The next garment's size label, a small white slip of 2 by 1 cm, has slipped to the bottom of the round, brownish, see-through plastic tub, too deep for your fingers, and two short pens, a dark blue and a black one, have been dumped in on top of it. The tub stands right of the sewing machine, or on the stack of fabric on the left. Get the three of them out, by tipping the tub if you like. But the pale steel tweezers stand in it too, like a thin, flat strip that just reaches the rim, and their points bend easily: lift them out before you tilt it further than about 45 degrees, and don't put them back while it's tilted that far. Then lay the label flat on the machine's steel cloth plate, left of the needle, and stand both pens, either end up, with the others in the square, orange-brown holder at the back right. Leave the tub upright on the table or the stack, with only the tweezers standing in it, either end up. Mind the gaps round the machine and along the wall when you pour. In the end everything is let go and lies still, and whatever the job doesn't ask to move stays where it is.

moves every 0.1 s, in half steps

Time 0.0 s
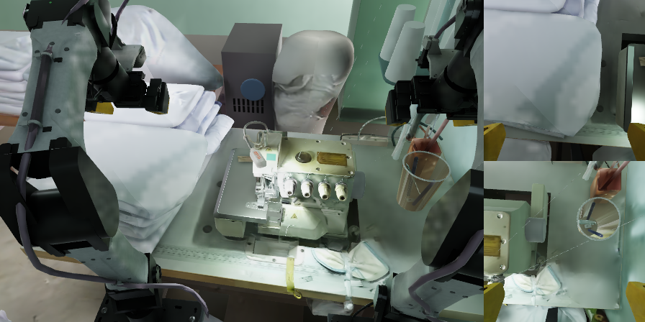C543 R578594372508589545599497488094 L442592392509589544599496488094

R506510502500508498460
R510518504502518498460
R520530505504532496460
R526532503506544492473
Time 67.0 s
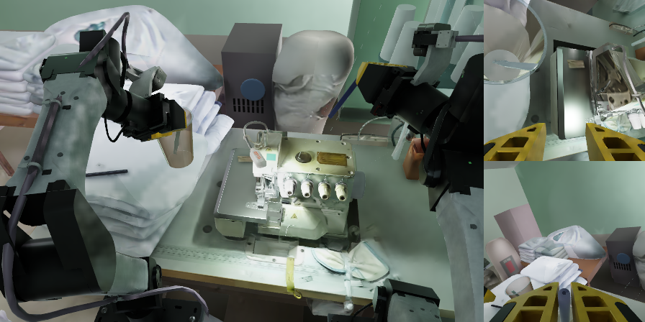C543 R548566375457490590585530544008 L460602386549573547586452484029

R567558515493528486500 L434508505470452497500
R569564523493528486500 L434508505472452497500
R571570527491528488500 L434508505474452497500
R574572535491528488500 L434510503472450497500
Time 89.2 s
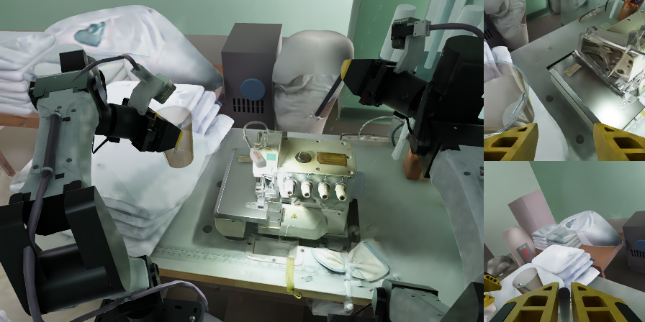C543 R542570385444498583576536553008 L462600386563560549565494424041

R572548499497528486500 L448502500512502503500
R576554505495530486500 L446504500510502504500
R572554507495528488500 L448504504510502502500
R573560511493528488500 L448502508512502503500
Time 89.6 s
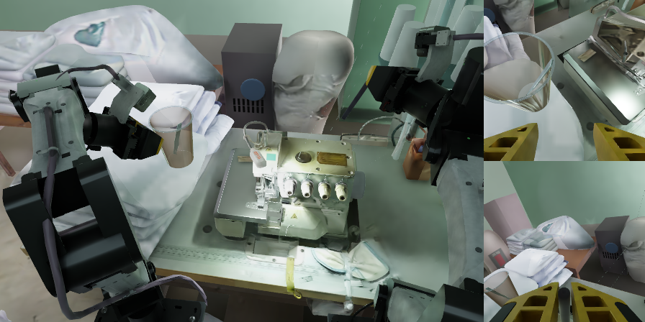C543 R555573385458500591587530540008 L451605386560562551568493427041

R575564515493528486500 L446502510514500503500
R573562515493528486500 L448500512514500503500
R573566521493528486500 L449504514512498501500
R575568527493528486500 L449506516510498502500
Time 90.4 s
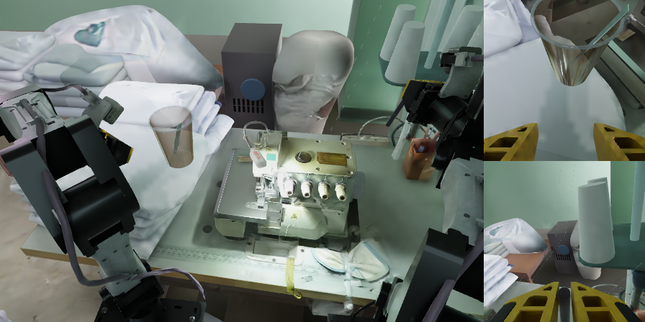C543 R579586393490503599598517509008 L431614391553563557575496434041

R581578526492532490500 L449516524510494498500
R583580524490534490500 L449516526510494498500
R581582522488534491500 L453518524508494498500
R581582522488534491500 L453520526508492496500
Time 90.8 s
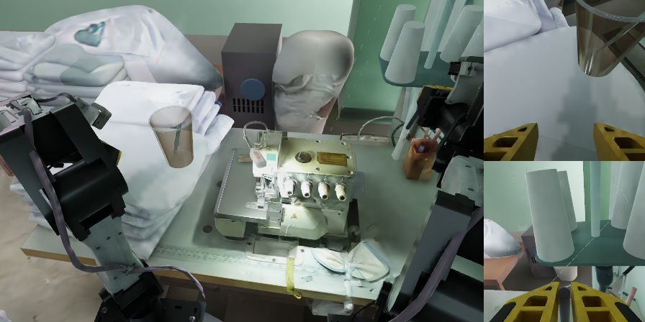C543 R592592397507503600599511492008 L422619395549562560578498438041

R583582522489534488500 L451522526508492496500
R583584520488534491500 L453522524506490494500
R579588523488532493500 L453524524504490492500
R575588525488530493500 L453524524504490490500
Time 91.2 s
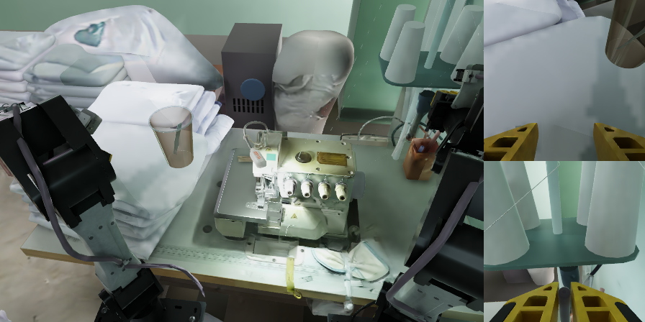C543 R604599403523502597597504477008 L413626399546562563581499442041

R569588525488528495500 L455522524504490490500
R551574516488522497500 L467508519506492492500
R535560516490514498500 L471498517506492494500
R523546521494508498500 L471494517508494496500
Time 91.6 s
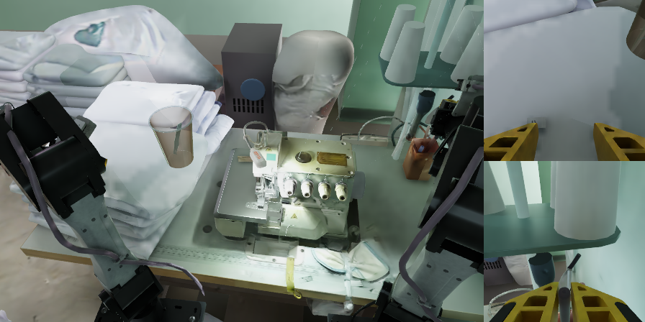C543 R611607406533504594594501467008 L409631401545562564583498445041

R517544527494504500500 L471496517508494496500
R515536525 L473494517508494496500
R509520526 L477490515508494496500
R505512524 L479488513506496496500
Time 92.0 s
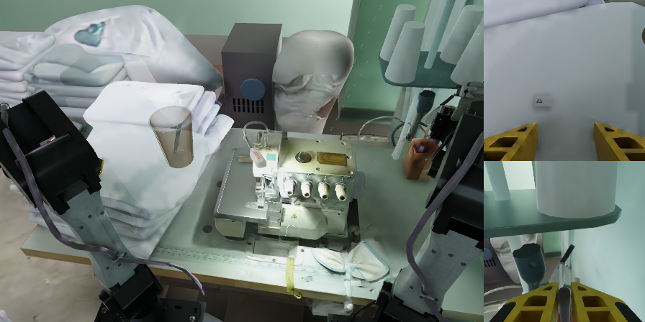C543 R615613410536507593593502464008 L405633402543562566585498447041

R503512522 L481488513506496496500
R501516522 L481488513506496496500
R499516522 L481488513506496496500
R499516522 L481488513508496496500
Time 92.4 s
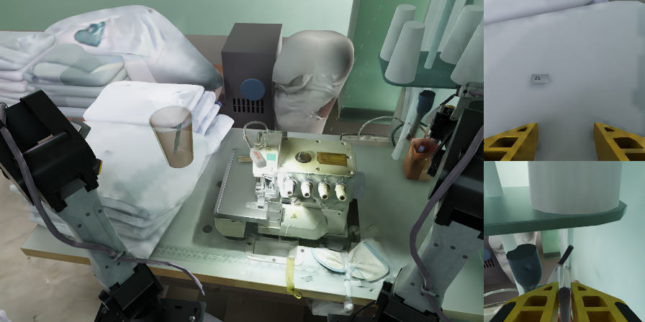C543 R616615412536507593593501464008 L403634403542562566586497448041

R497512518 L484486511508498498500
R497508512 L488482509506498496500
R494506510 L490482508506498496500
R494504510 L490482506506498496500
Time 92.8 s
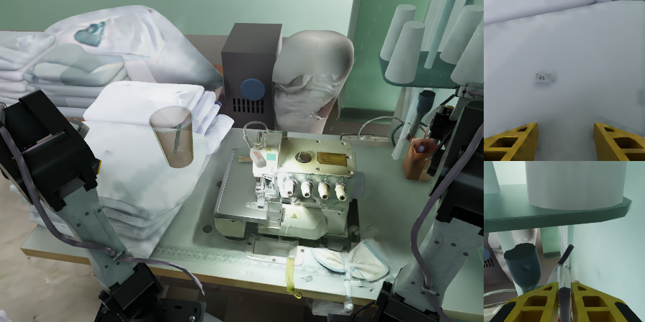C543 R617616413536507593593501464008 L402635404542561567586497449041

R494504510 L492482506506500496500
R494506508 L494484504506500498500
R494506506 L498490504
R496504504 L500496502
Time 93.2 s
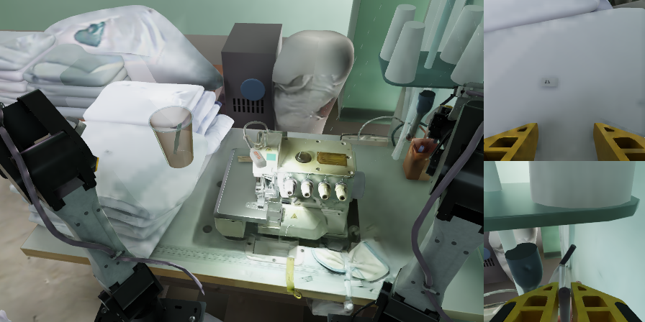C543 R616616413536507593593501464008 L401633404542559568586497449041

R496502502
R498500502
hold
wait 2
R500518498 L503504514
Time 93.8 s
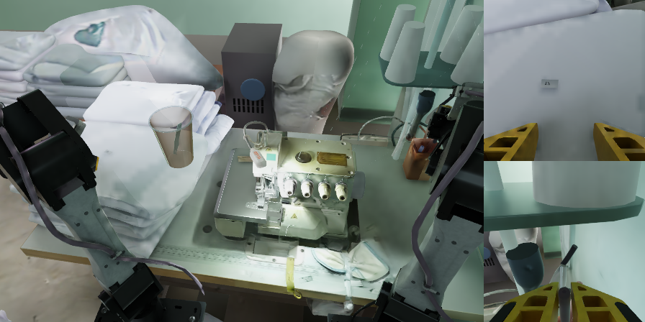C543 R616616414535506593594500465008 L401632405542559569586497449041

R500534498 L505508528
R500564494 L510516546
R498586490492500502500 L518522553
R495600484488500507500 L518522551
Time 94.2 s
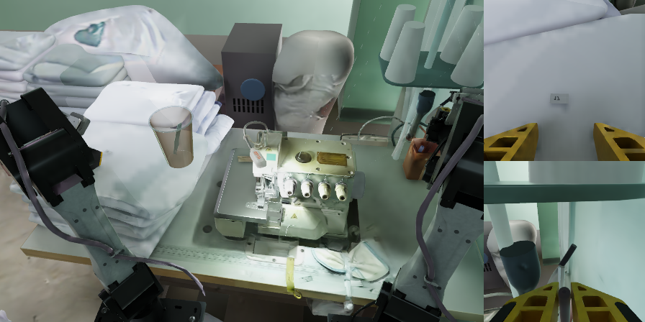C543 R617620415536502593593499465008 L402634412542557570586499449041

R495582482486500507500 L513518531494498496500
R497568486486500507500 L507518524494498498500
R500556490488500507500 L507520522
R500558492488500507500 L507522522
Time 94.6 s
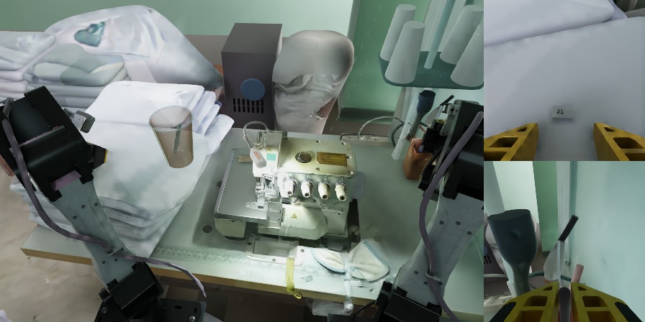C543 R617628415535506593594499465008 L403636416543557570586497449041

R500552492488500507500 L509522518
R500540492490500504500 L507520514
R500536492490500504500 L509518514
R500536494490500504500 L509518514
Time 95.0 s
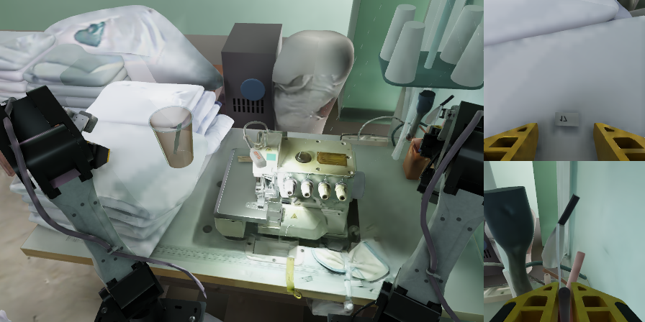C543 R617632416535510593594499465008 L403638418543557570586497449041

R502536496490500504500 L511520512
R502532496492500504500 L508520510
R502524496494502502500 L508516506
R502514496 L508514504
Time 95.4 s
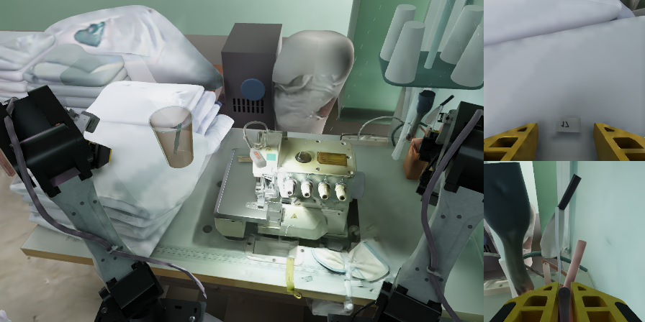C543 R617636416535513593594499465008 L403639419543557570586497450041

R502510496 L508514502
R500508496 L508512502
R500508496 L508512502
R500508496 L508514502
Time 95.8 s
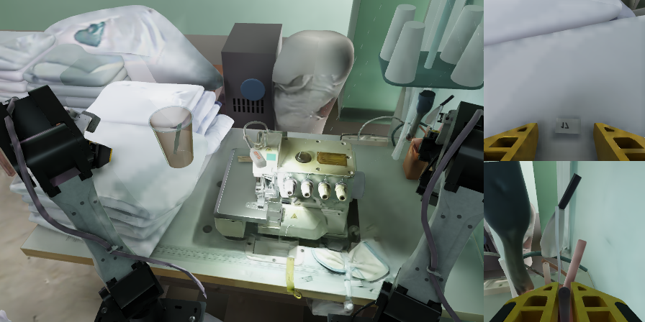C543 R617636416535513593594499465008 L403639420543558570586497449041

R500508496 L506512502
R500508496 L504510498
R500508496 L502508498
R500508496 L502506498
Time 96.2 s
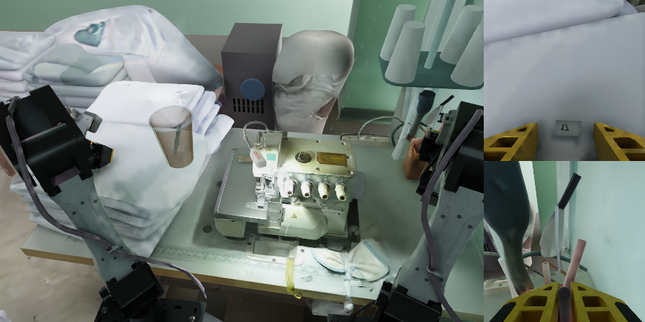C543 R617636416535513593594499465008 L404640420542559569586498449041

R500508496 L504506498
R500506496 L504504498
R500506498 L504504496
R498506498 L504504496
R500504498 L502504496
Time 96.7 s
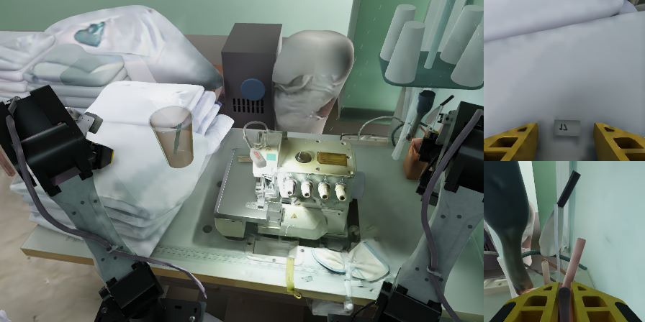C543 R617636415535513593593499464008 L404641420542559569586497449041

R498504498
R498504498
R498504498
R498504498
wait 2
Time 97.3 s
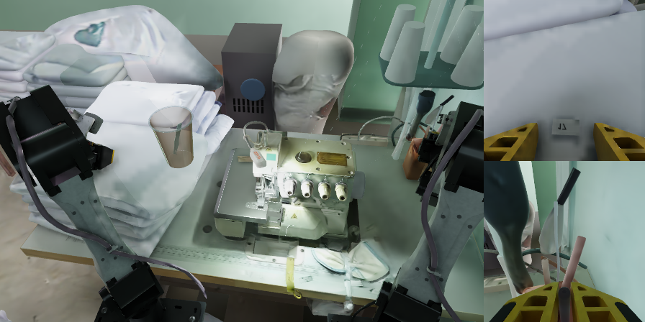C543 R617637415535514592593499464008 L404641420542559569586497449041

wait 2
L502502500
L502504500
L502504500
L500504502
L498504502
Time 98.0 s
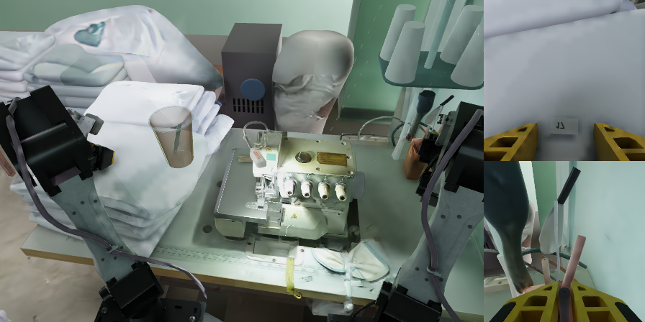C543 R617637415535514592593499464008 L404642419542559569586497449041

L500506500
L500508500
L500510500
L500512500
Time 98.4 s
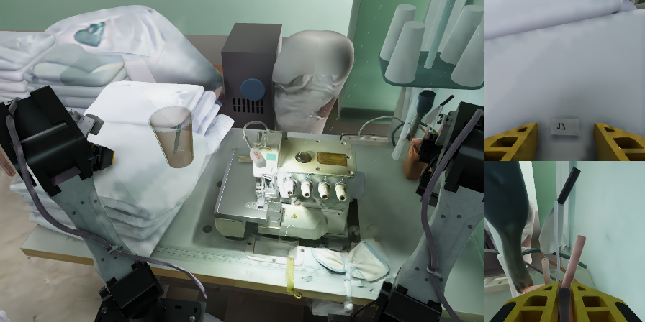C543 R617637415535514592593499464008 L404642420542559569586498449041

L500514500
L500516498
L500518498
L500520498
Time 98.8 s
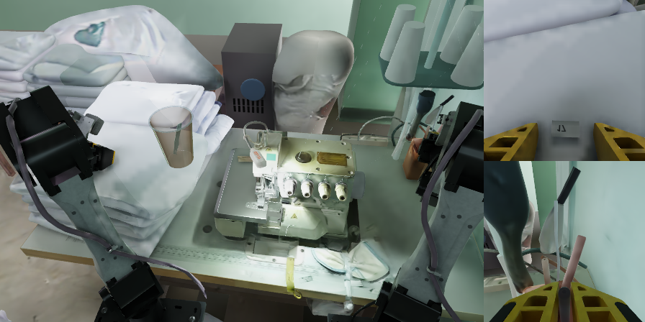C543 R617637415535514592593499464008 L404641420543558570586498449041

L500522498
L500500500500500500500
hold
hold
hold
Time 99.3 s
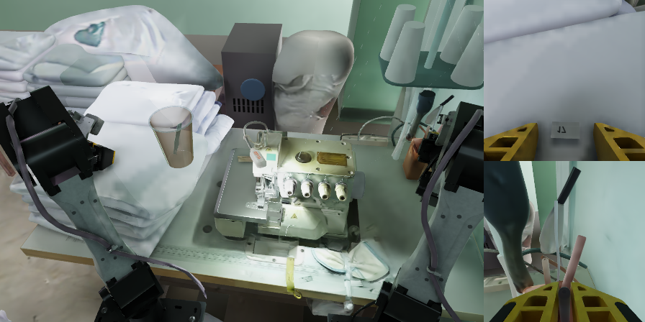C543 R617637415535514592593499464008 L404641420543557570586499448041

R500500500500500500521 L500500500500500500495
R500500500500500500521 L500500500500500500495
R500500500500500500512 L500500500500500500494
L500500500500500500494
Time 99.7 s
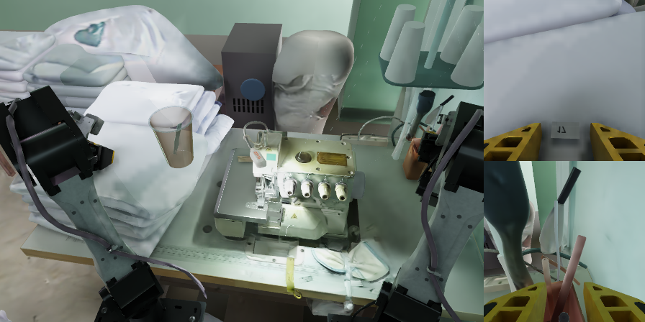C543 R617637415535514592593499464028 L404641420543557570586499448035

L500500500500500500494
L500500500500500500494
L500500500500500500494
L500500500500500500494
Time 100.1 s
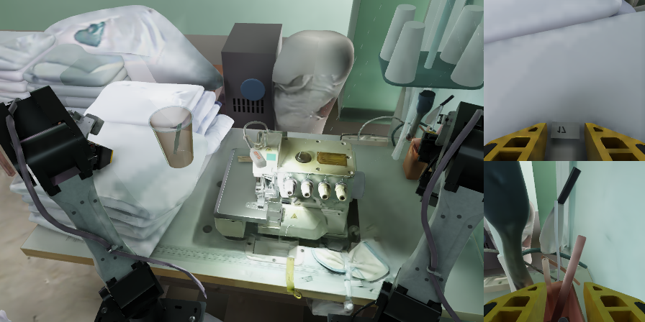C543 R617637415535514592593499464028 L404641420543557570586499448026

L500500500500500500494
L500500500500500500494
L500500500500500500494
L500500500500500500494
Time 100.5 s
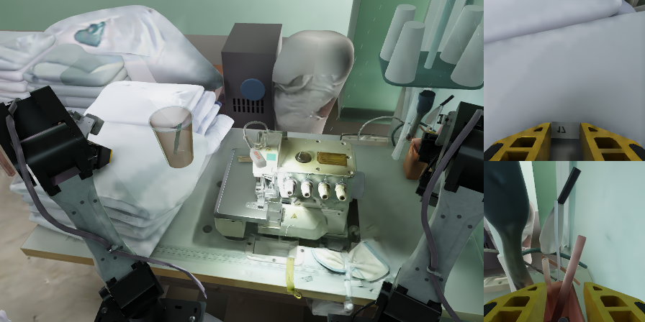C543 R617637415535514592593499464028 L404641420543557570586499448021

L500500500500500500495
L500500500500500500495
L500500500500500500507
hold
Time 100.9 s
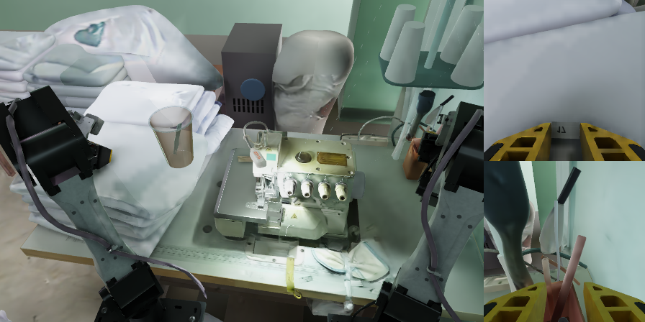C543 R617637415535514592593499464028 L404641420543557570586499448021

hold
hold
R500498496 L500474500
R498496492 L502446498
R497494488 L517432483502506502500
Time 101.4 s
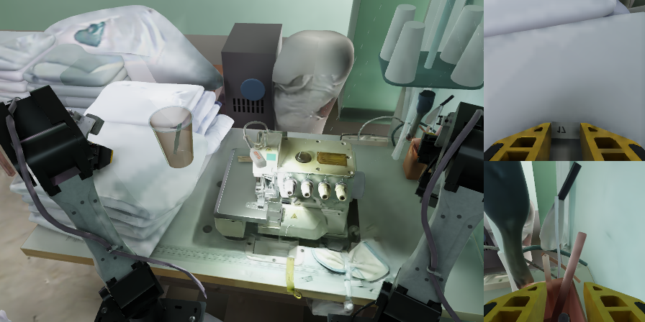C543 R617638415535515592593500464028 L406641418546558567585492449021

R497486488 L531420471508512508500
R497478488 L537412470515516513500
R499470488 L546426464519520515500
R499464486506500498500 L556450456517522513500
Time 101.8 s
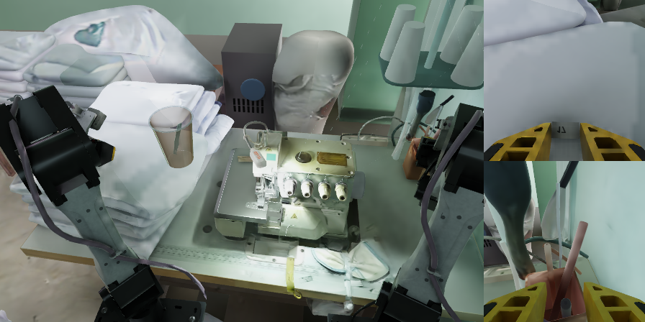C543 R616639413535517592593500464028 L412633411549559564582492444021

R499462486506498498500 L568470445512524509500
R499466488506498498500 L550476462512520507500
R500466490506498498500 L550474464514522507500
R499468488506500498500 L558476457512522507500
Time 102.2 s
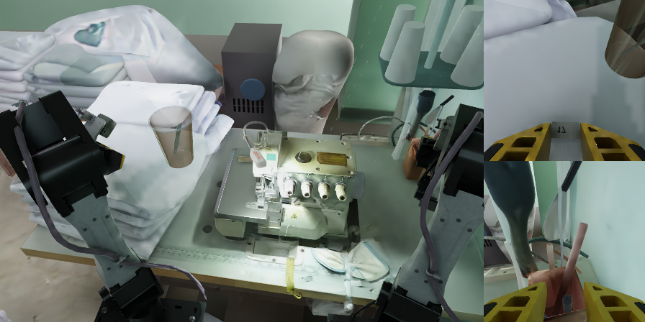C543 R615639412535517592593500464028 L420633405553560560578493438021

R499466486506500498500 L570478447512526507500
R501466488506498498500 L553474466514520507500
R501466488506498498500 L553476468516520507500
R501468486506498498500 L560480461514522505500
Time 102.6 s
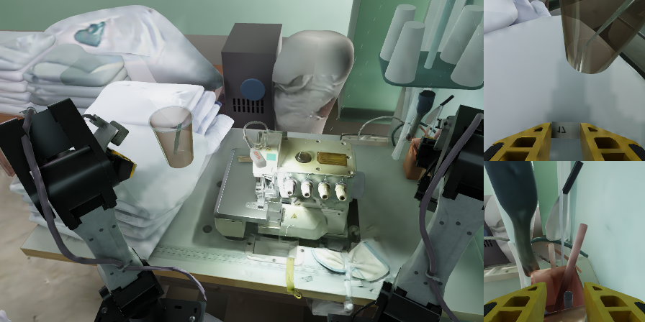C543 R614637411535517592593500464028 L429632397558560555572493431021

R501468484506498498500 L574482451512524503500
R503468486506498498500 L555480468514520505500
R501468488506498498500 L557480471514520505500
R499468486506498498500 L565482469512522503500
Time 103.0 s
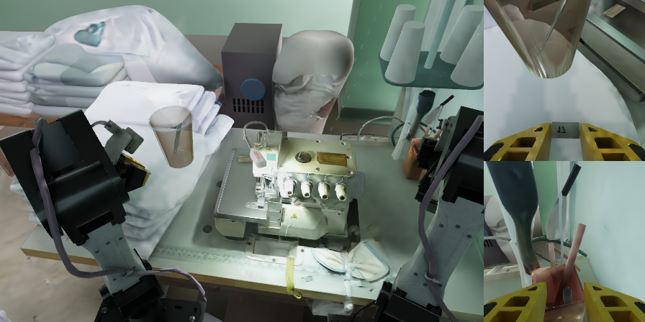C543 R614636409535517592593500464028 L440632389564560548564494423021

R499468484506498498500 L578484461510524502500
R501468486506498498500 L557484471510518502500
R501470486506498498500 L561486475510516502500
R501470486506498498500 L571486475508518502500
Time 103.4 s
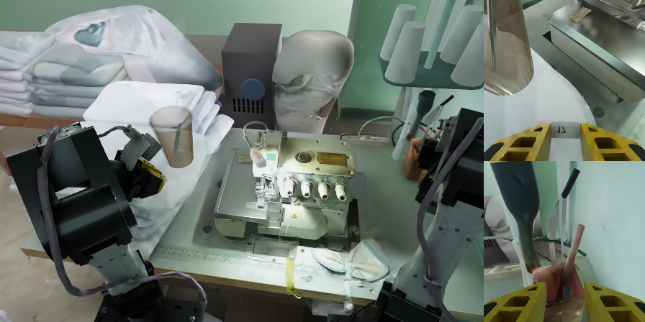C543 R613636407535517592593500464028 L452632384569560542554496416021

R499470484506498498500 L585486470506520500500
R501470488506498498500 L557486481504512498500
R501470488506498498500 L557492485502510498500
R499470486506498498500 L567494487502510498500
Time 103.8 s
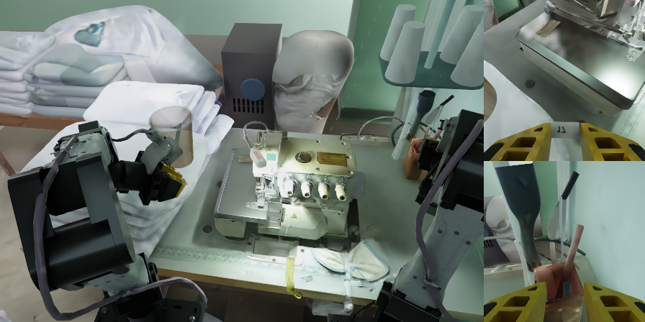C543 R613635406535516592593500464028 L462631381572559536546498411021

R499470482506498498500 L581492482500514498500
R499470486506498498500 L557492485496506498500
R501470486 L556500490492504498500
R499472486 L566506491494506498500
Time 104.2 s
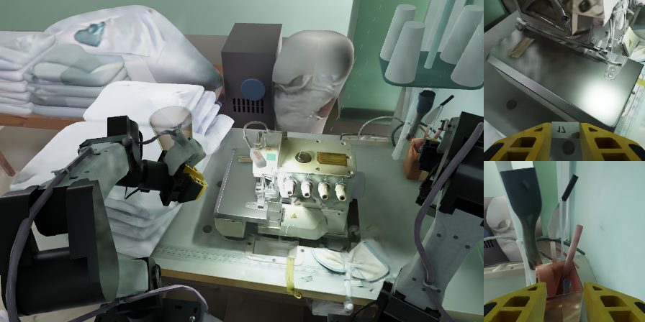C543 R612634404536516592593500464028 L476631379576559529536500407021

R499470484 L574510489494508498500
R499472486 L552506490492502498500
R501472488 L534516499492496498500
R502474490 L526522509498492500500
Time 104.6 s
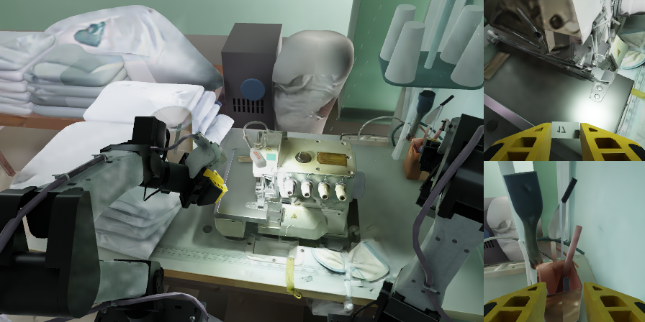C543 R612633403536516592593500464028 L485633378577558525531500405021

R501476488 L524528509496494500500
R502476490 L518528505494494500500
R502476490 L514524505494494500500
R502476490 L512516505
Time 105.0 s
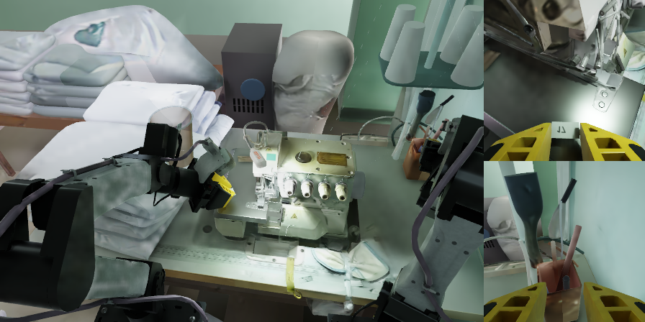C543 R612632402536516592593500464028 L489638379577559525532498405021

R502476490 L510514506
R502476492 L510512506
R502476492 L510512506
R502476492 L510510506
